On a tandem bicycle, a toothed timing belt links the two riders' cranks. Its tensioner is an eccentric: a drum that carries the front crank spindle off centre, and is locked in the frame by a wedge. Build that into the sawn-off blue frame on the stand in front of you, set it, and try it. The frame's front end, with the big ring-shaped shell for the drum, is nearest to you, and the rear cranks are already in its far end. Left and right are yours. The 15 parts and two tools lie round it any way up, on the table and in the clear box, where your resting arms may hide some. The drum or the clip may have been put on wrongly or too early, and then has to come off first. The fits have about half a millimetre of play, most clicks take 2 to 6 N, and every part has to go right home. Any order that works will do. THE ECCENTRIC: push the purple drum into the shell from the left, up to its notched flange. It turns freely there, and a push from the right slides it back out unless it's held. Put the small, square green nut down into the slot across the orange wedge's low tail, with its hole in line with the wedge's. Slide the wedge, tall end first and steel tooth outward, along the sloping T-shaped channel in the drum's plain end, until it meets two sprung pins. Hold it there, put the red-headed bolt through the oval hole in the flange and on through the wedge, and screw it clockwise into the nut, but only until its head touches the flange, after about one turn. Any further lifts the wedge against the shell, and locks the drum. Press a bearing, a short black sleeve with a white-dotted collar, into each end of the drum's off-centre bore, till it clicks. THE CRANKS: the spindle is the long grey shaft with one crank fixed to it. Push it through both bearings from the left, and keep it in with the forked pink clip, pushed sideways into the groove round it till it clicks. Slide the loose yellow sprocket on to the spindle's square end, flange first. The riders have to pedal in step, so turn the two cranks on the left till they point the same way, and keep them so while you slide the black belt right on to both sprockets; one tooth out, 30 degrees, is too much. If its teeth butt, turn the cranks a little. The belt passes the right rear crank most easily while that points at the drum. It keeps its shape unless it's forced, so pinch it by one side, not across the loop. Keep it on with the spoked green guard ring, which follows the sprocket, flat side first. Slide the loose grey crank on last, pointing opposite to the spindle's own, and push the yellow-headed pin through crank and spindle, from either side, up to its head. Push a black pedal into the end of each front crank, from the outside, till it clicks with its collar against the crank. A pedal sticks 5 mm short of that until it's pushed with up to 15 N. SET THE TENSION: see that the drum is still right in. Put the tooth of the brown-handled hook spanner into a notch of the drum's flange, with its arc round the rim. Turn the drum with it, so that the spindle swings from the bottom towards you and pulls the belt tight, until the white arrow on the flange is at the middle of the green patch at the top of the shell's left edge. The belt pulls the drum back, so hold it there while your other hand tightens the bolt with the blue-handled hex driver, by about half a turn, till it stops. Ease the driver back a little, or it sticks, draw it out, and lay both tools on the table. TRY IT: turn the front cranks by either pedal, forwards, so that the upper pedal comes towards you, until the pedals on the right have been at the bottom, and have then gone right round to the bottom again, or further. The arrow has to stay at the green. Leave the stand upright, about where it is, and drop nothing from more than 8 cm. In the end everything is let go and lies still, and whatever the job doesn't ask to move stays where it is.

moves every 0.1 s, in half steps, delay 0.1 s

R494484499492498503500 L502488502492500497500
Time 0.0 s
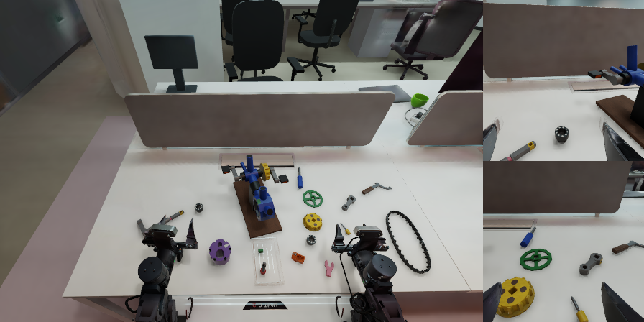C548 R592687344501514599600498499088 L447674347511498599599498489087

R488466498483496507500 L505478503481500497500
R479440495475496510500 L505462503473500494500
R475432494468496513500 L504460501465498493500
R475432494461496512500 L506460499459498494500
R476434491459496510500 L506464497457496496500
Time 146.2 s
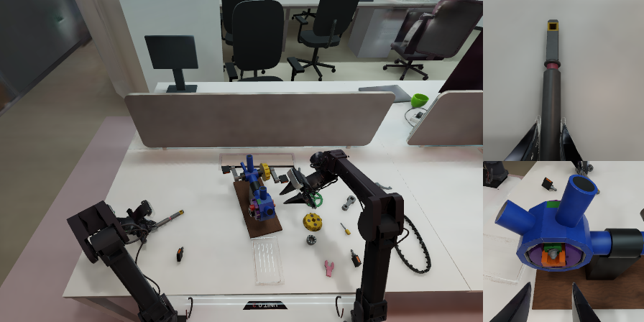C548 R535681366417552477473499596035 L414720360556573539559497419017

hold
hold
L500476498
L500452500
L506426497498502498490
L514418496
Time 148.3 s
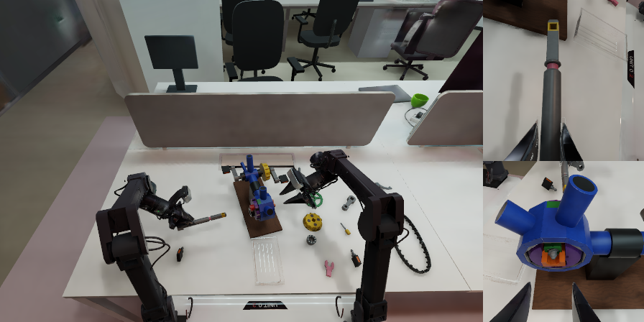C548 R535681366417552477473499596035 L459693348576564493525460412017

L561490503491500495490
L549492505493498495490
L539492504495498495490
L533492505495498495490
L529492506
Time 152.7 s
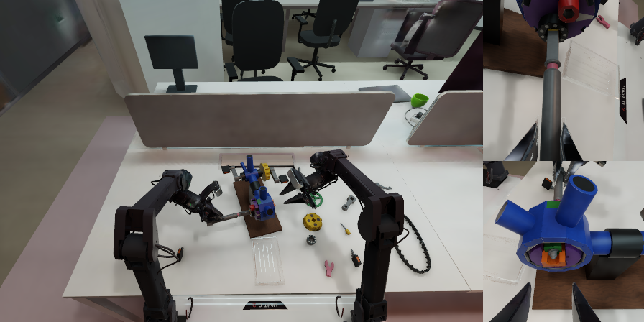C548 R535681366417552477473499596035 L483691351577562488523455414017

L508502503
L517502506
L521500507
L519500507
L517500508
L511500504
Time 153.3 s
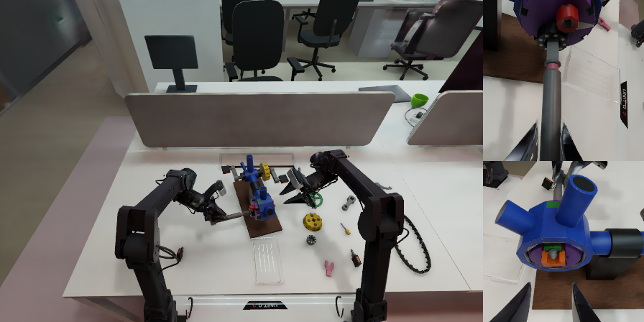C548 R535681366417552477473499596035 L487691352577563488523455414017

L511500504
L513500506
L515500506
L511500504
L507500503
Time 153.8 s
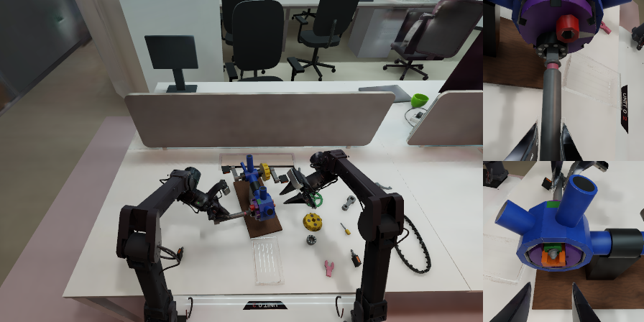C548 R535681366417552477473499596035 L490691353577563488523455414017

L503500504
hold
hold
hold
L508500503
L517500506
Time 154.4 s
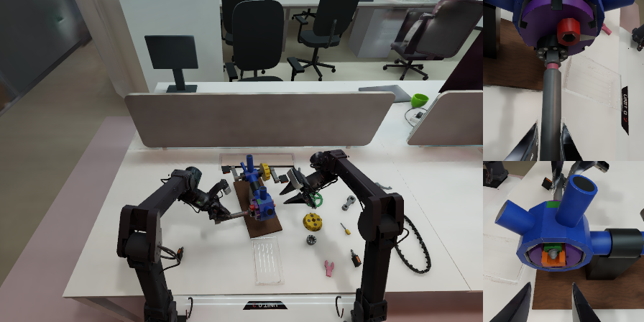C548 R535681366417552477473499596035 L491691353577563488523455414017

L523500507
L519500507
L517500506
L513498504
L513498504
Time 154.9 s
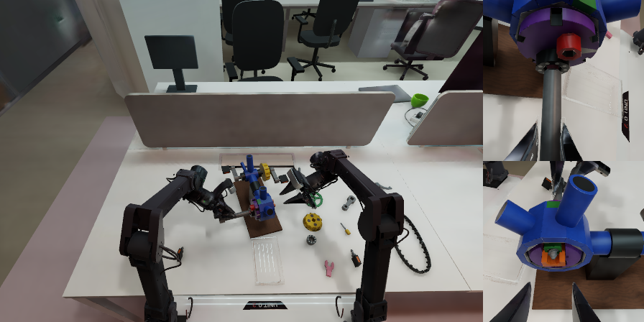C548 R535681366417552477473499596035 L495692354577563488524455414017

L515498504
L517500506
L513498504
L506498501
hold
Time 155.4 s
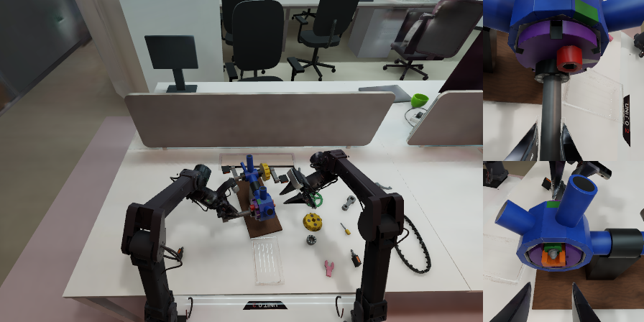C548 R535681366417552477473499596035 L497692355577563488524455414017

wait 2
L513498504
L521498507
L521500505
L517500506
L517498504
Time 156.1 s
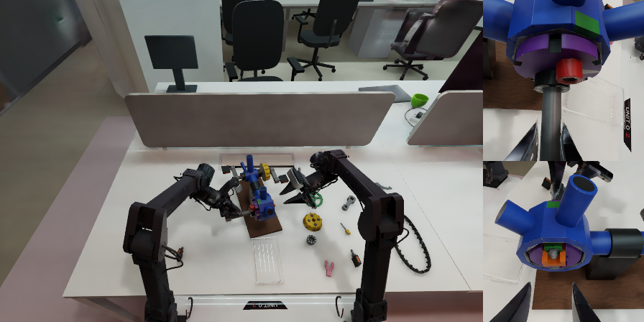C548 R535681366417552477473499596035 L500692356577563488524455414017

L517498506
L515498504
L515498504
L515498504
L513498504
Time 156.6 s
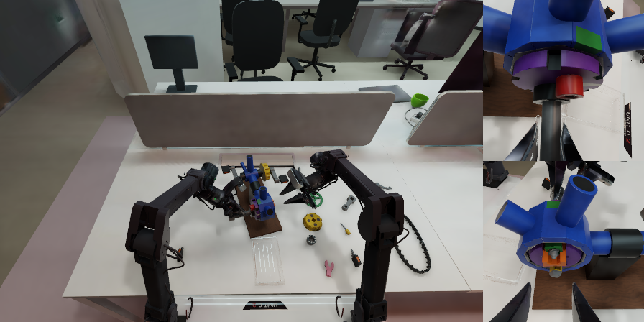C548 R535681366417552477473499596035 L503692356577563488524455414017

L508498503
L504500501
hold
hold
L502498502500500500514
L502498502500500500511
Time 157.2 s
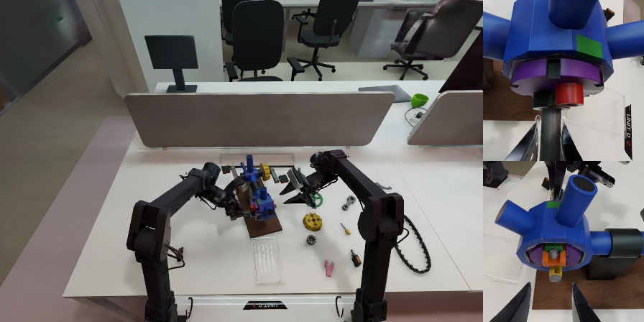C548 R535681366417552477473499596035 L504692357577563488524455414017

L500500500500500500509
hold
hold
hold
L486490502
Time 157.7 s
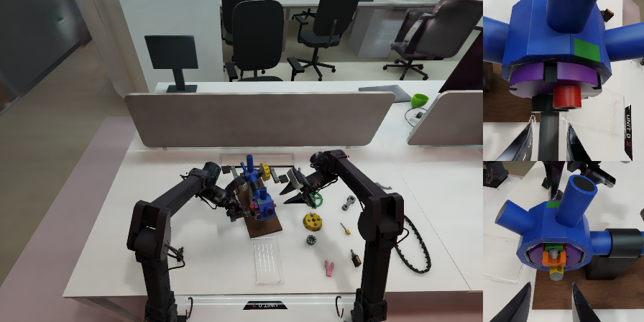C548 R535681366417552477473499596035 L505691357577563488524455414027

L472478504
L458466506
L454462505
L472474500
L489488496
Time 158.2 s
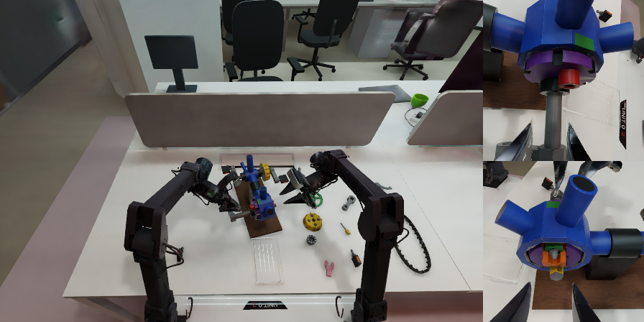C548 R535681366417552477473499596035 L498686358577563488525454415027

L499496496
L500496498
L500496498
hold
hold
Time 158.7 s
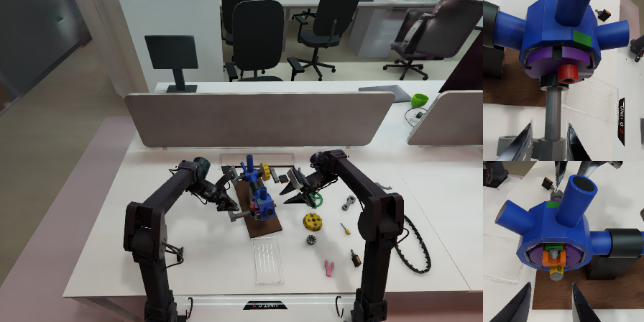C548 R535681366417552477473499596035 L497686358577563488524454415027

hold
L481486507506500497500
L459474512509498495500
L451480521519496491500
L453494525529496488500
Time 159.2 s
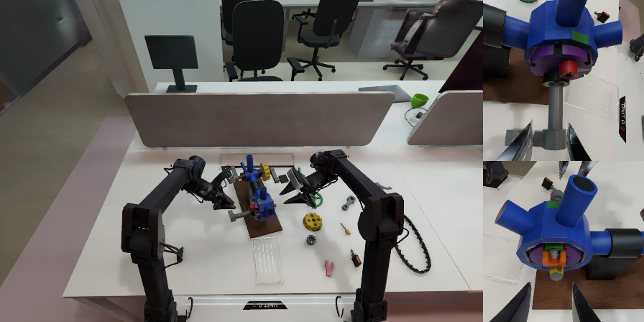C548 R535681366417552477473499596035 L493683360578562491524457413027

L461510526536498485500
L464516530540498486500
L470516527543498488500
L473516524543498488500
L475516520543498488500
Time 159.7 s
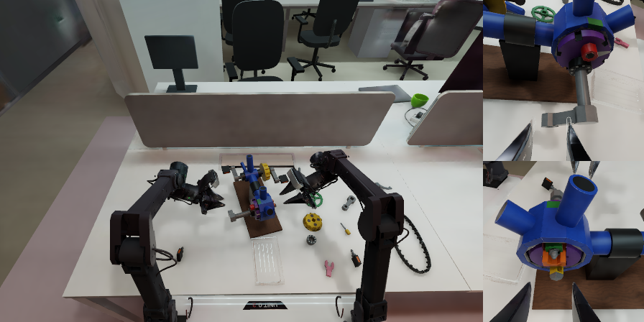C548 R535681366417552477473499596035 L484685364584553509523479405027

L476518516543498490500
L477518511545498491500
L479516507546500493500
L480516503546500495500
L484514498546500495500
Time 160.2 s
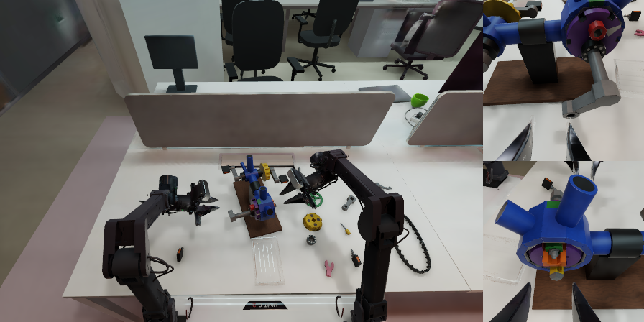C548 R535681366417552477473499596035 L479690366587541525524508403027

L487514492546500497500
L488512488546502499500
L493512483547502501500
L497512478545502502500
L502510473545502502500
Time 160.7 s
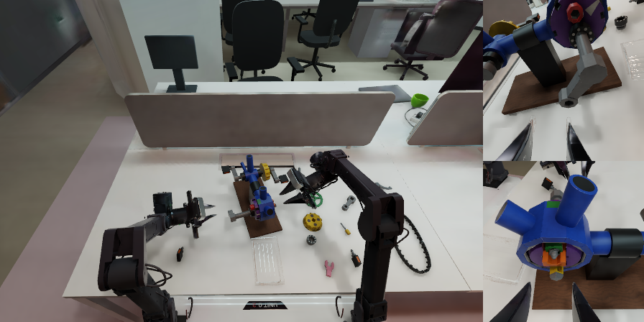C548 R535681366417552477473499596035 L477694361589530536523539411027

L506508473545502503500
L517504477541502504500
L524502484535502503500
L518502495523498503500
L511506508510494503500
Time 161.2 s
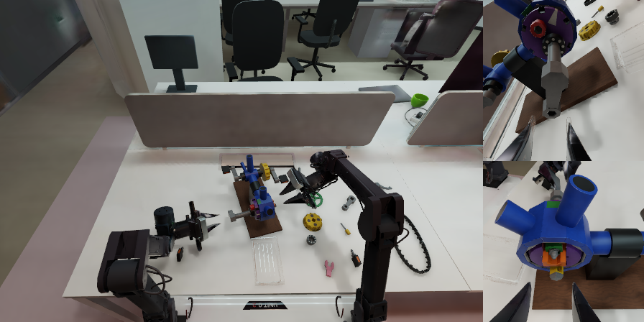C548 R535681366417552477473499596035 L481696354590519539519564425027

L511506517504494501500
L513508516500494502500
L510508515500494502500
L509508517500494502500
L509508517500494502500
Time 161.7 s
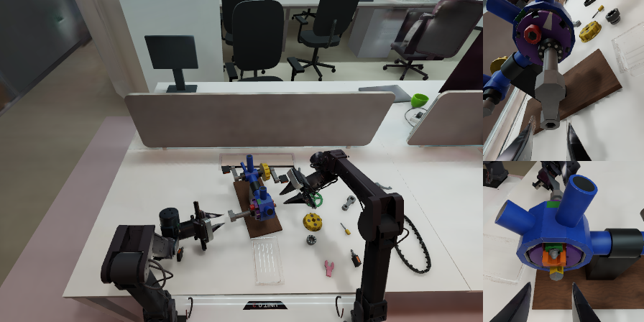C548 R535681366417552477473499596035 L484697355590518539518567428027

L508506515500492502500
L504506512500492500500
L497506510498492500500
L495506509498494500500
L495504509498494502500
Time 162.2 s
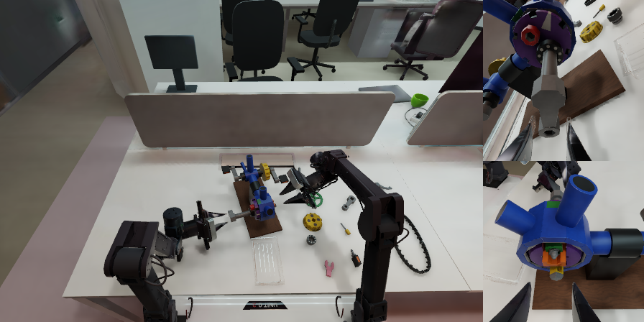C548 R535681366417552477473499596035 L487697356590518539518567428027

L495504509498494502500
L495504509498494502500
L497504507
L497502505
hold
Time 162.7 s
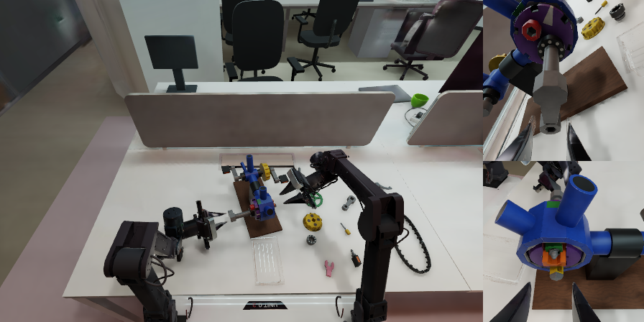C548 R535681366417552477473499596035 L486697357589519541519567428027

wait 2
L511500506508500501500
L520500509514498502500
L520496509514498502500
L515496508510500501500
L513500506
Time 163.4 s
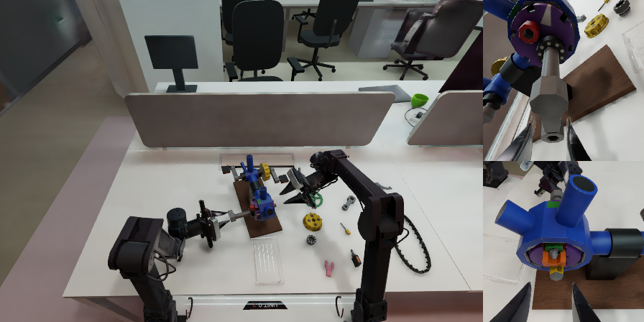C548 R535681366417552477473499596035 L489698358589517543519571433027

L513500508
L515500508
L515500508
L515500506
L509498505
